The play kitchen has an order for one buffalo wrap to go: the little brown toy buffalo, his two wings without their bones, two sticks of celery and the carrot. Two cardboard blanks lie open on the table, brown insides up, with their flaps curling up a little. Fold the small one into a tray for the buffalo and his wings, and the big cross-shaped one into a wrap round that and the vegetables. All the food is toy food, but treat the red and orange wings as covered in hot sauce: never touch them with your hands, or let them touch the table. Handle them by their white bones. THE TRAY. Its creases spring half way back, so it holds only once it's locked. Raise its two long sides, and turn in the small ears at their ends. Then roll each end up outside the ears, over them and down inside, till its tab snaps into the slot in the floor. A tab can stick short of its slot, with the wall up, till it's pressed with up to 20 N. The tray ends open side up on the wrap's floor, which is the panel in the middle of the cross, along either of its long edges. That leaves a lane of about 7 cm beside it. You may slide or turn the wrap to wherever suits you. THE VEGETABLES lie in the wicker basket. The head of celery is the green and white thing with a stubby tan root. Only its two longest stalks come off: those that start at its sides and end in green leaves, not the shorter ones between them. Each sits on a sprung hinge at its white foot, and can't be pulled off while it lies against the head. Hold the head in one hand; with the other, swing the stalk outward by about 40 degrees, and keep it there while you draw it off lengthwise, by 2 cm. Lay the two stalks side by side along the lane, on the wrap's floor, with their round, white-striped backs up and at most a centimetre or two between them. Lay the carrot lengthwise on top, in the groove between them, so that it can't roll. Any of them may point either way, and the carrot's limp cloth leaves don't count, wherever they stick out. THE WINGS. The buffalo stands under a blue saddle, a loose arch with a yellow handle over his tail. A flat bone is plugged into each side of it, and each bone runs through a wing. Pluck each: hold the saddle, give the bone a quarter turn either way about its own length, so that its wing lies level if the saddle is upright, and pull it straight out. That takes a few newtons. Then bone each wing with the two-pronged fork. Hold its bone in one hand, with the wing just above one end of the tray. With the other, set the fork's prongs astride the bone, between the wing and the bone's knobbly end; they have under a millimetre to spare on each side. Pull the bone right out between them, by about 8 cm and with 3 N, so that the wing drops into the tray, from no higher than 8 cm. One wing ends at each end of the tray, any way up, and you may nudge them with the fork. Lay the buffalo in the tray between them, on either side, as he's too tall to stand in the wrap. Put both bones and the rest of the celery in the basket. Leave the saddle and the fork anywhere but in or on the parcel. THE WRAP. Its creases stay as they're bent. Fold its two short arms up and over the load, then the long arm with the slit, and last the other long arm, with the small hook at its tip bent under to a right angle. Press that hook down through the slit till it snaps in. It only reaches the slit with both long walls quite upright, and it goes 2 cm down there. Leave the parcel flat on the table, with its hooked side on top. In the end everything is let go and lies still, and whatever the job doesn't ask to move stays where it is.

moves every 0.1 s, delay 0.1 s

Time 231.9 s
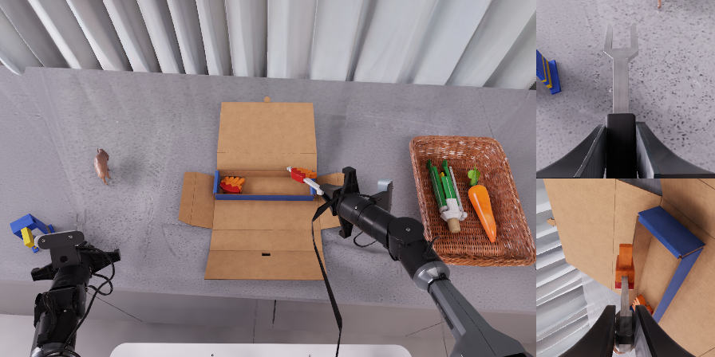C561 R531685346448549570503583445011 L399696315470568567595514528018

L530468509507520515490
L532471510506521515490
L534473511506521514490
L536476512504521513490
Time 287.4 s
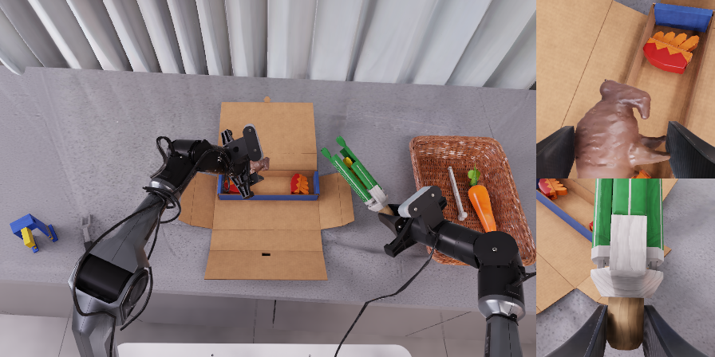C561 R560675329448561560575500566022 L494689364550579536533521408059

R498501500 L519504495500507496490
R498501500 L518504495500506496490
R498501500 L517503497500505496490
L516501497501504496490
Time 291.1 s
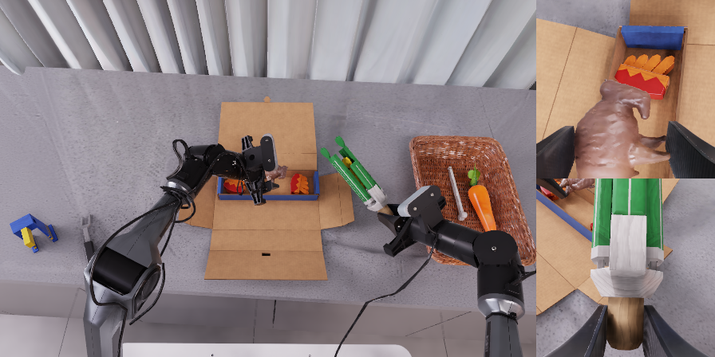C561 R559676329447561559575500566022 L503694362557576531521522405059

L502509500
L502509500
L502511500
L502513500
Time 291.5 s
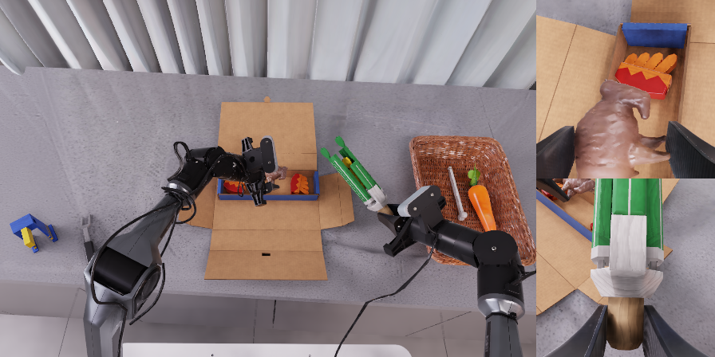C561 R559676329447561559575500566022 L503696362557576532522523405059

L502514500
L502514500
L502511499
L501508499
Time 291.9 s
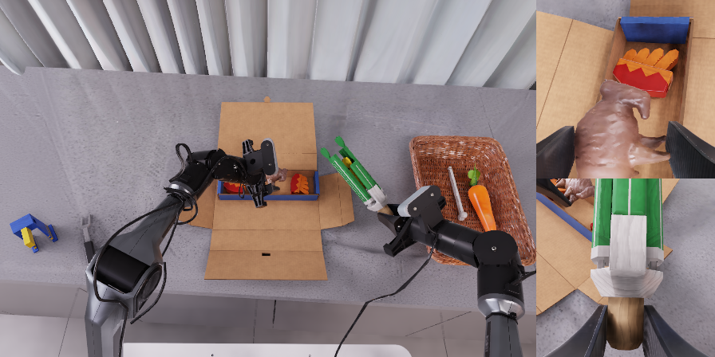C561 R559676329447561559575500566022 L504699363557576532522523405059

L501506499
L501505499
L501505499
L501505499
L501504498
L501504499
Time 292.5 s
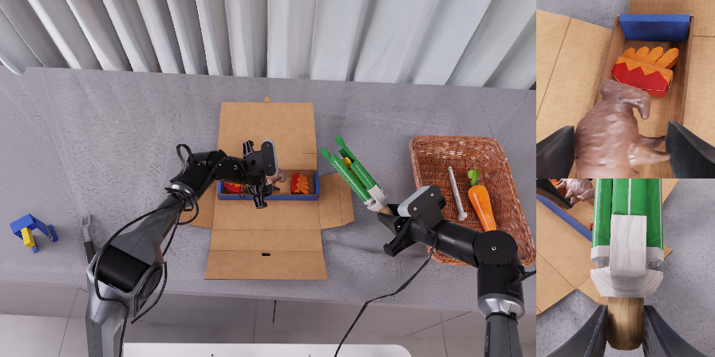C561 R559676329447561559575500566022 L504699363557576531522523405059

L500503499
hold
hold
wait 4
L500500500500500500515
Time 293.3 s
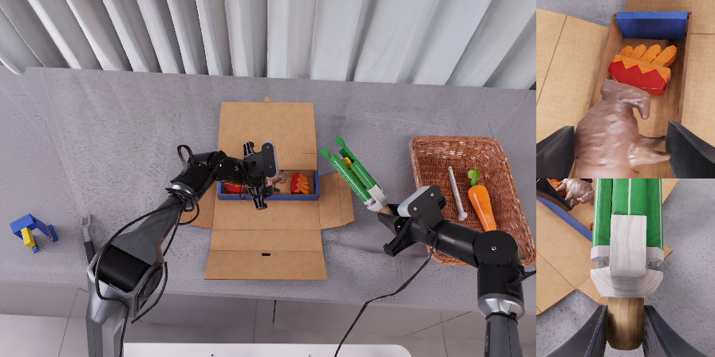C561 R559676329447561559575500566022 L504700362557576531521523405059

L500500500500500500515
L500500500500500500513
hold
hold
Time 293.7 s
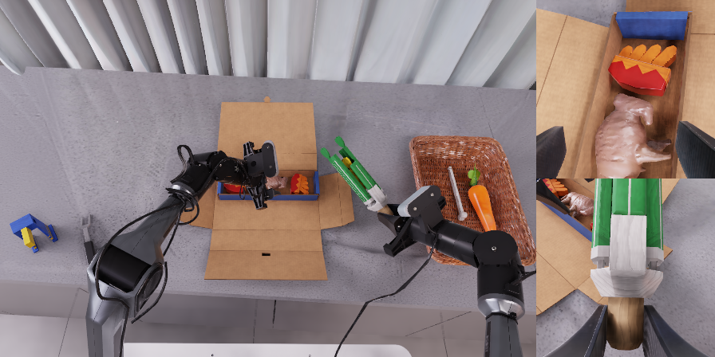C561 R559676329447561559575500566022 L504700362557576531521523405073

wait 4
L500485499
L500470499
L500472499
L497480498504499503500
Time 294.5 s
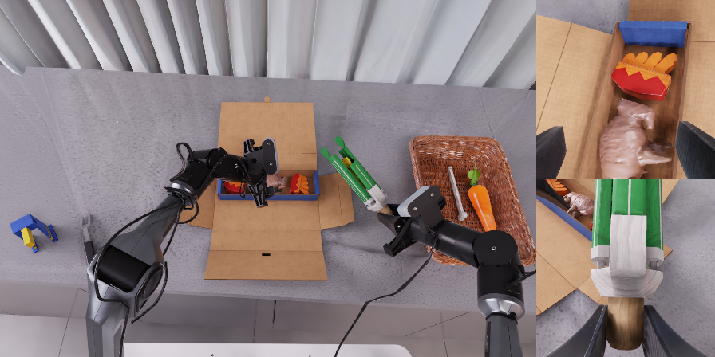C561 R559676329447561559575500566022 L504696362558576531522522405073

L495489497507498506500
L494492497510498508500
L494492498511498508500
L493492499512498508500
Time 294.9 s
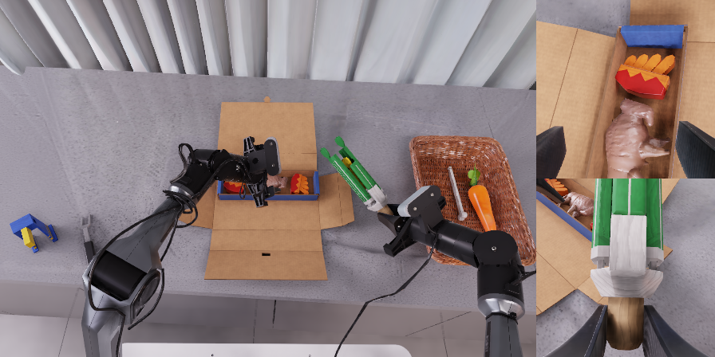C561 R559676329447561559575500566022 L504693361553577536520529407073

L493491499513498508500
L493491500514498508495
L493491500514498508495
L492489499518500509500
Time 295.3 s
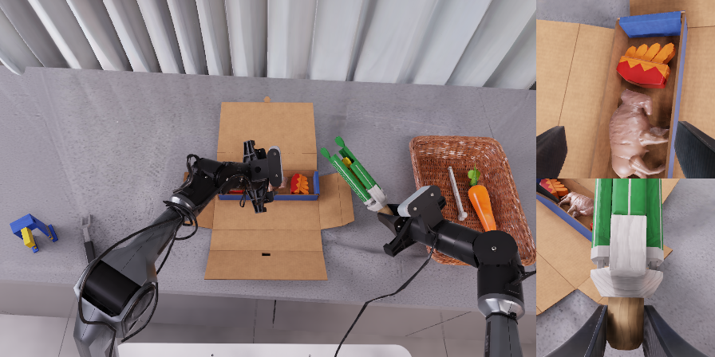C561 R559676329447561559575500566022 L502692359547577544518541411070

L491487498522501510500
L492485497526504511500
L493484496527506510500
L494483495527508509500
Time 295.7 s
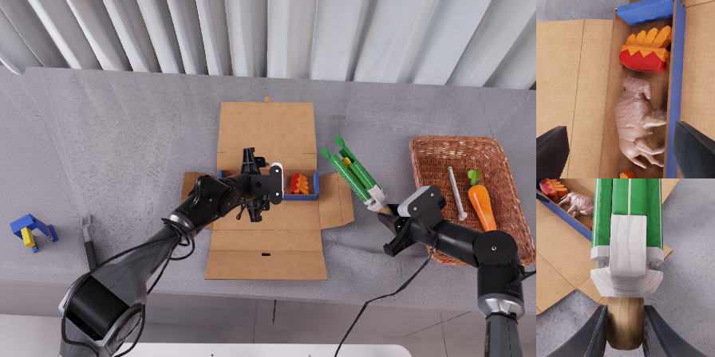C561 R559676329447561559575500566022 L500690356540571557509559420069

L494483494527510508500
L495483493526512506493
L497483491525514505493
L498482490525516504500
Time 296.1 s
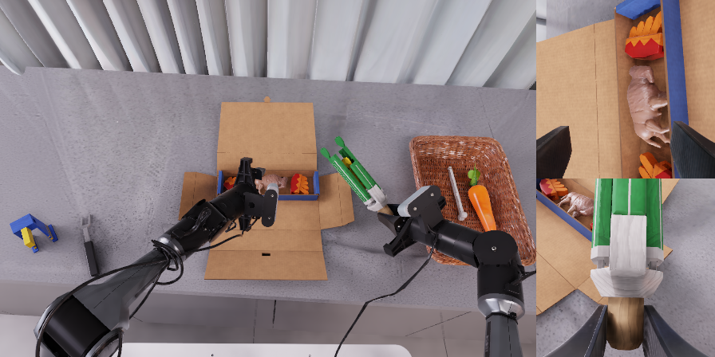C561 R559676329447561559575500566022 L497688351542560568497576435064

L498482490525517504500
L498481489525517504500
L497482489524517503500
L496483487523518502500
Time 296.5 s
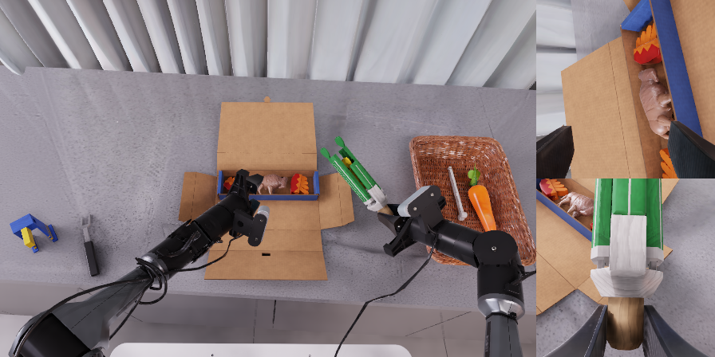C561 R559676329447561559575500566022 L495684346551546573485588455062

L496485485521519501500
R485504499499496501490 L497486484518519500492
R470507498498491501490 L497487483515519500492
R468509498498491501490 L499489485511517499500
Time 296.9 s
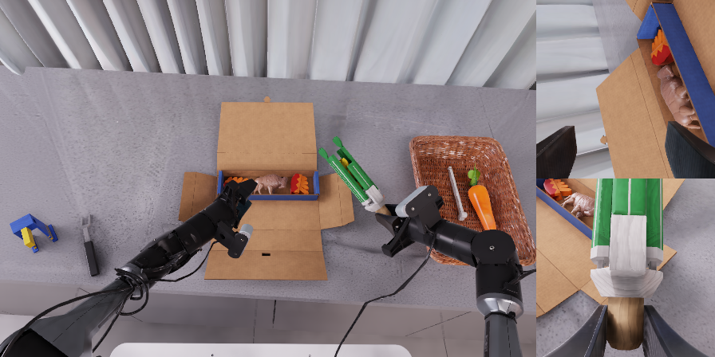C561 R557676329445561557573501569022 L491679342564531571477595479057

R467510498497490501490 L498491485508517500500
R465511498497490500490 L497492484507518500500
R468509498497491500490 L497495486505516500500
R467508499498491500490 L497496485504516501500
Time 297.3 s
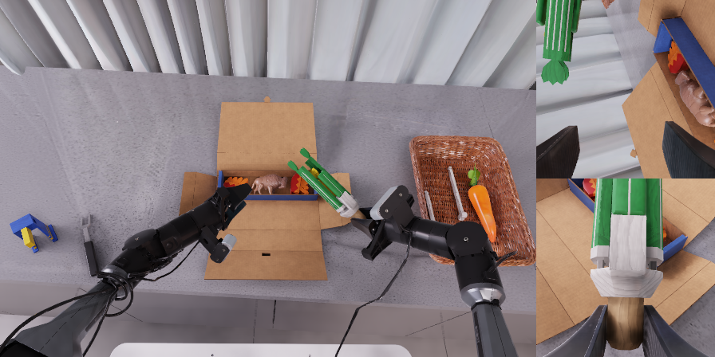C561 R544680327437563547562504578022 L489674337575523562475597495055

R468507499498491500490 L496498486502516502500
R470506500498492500490 L495498488501515502500
R481501501500495500490 L497499493499510501500
R484499502500496500490 L498498496499508501500
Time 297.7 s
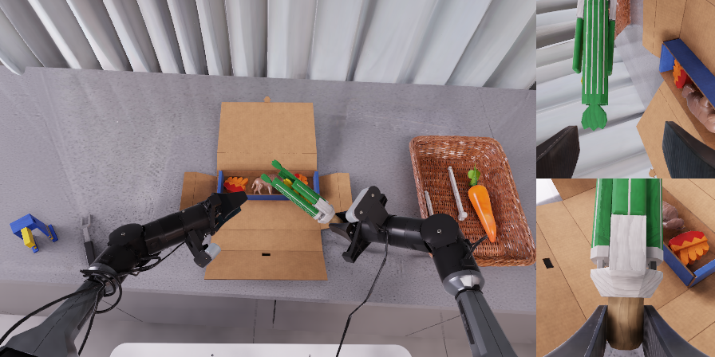C561 R534684326433564537553507584022 L487672332584522550472596505055

R485499502501497500490 L497499499498506501500
R485499501501497500490 L497499500498506501500
R488499501501497500490 L497500501497505501500
R490498501 L497501502497503500500
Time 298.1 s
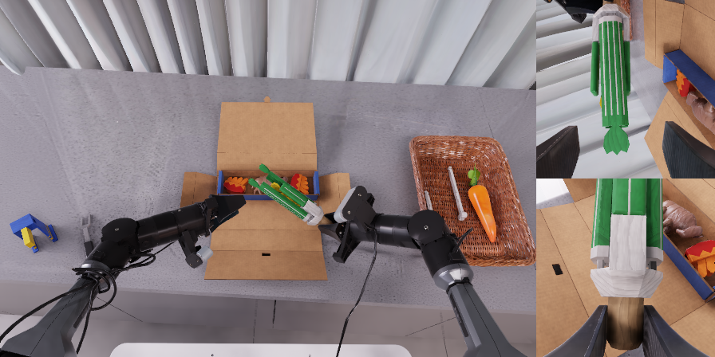C561 R528685326431565533549508587022 L487670329587524543469595510055

R491497502501498499490 L497502504497502499500
R492496502501498499490 L497502505497502499500
R492496502501498499490 L497501505497502500500
R493498501501498499490 L497502505496502500500
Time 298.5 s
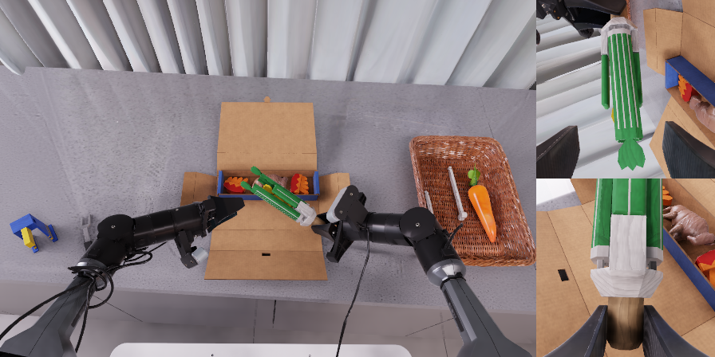C561 R525685326430565530546509588022 L486669328589524538468594514055

R496498501 L498504507495500499500
R499497501 L498504508495499498500
R501495502 L498505509495498498500
R502495502 L498505510495497498500
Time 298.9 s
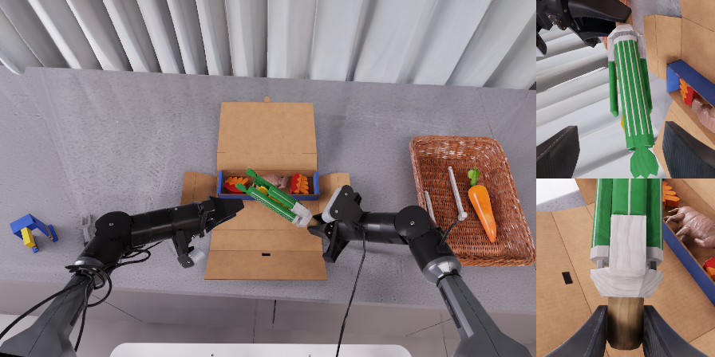C561 R523686326429565528545510589022 L486669327590525536468593515055

R502495502 L498505510495497498500
R502495502 L498505510495497498500
R502495502 L498505510495497498500
R502495502 L498505510495497498500
R502496502 L498505510495497498500
R502496502 L498505509496497498500
R502496501 L499504507497498499500
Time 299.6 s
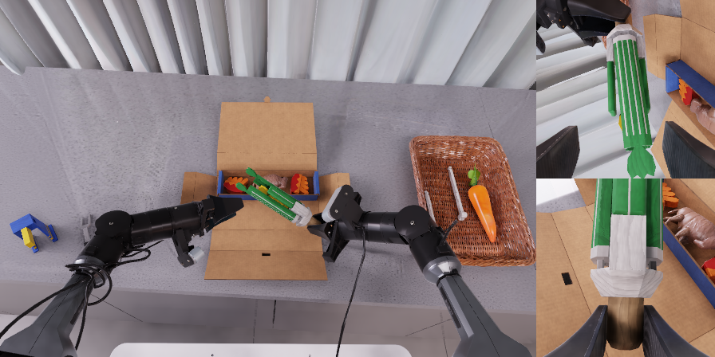C561 R523686326429565529545510589022 L486669328590526536468594513055

R502496501 L499502506
R502496501 L499501505
R502496501 L499501504
R502496501 L499501504
